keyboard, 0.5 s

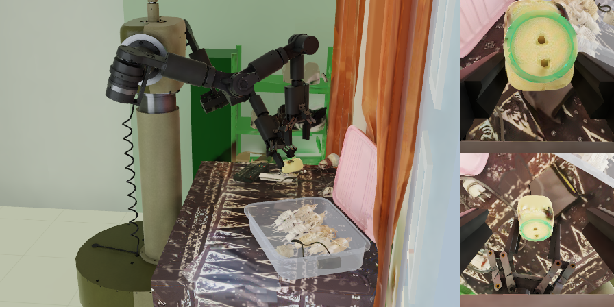R 232 618 1805, 4 100 -5, -76 0 -65, 76. L 207 712 1837, 38 63 -68, -80 -14 -58, 52. Base. Camera 864, 0 34 94, 100 0 0

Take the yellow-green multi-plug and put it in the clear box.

R> d1 f27 w4 z2 L> x11
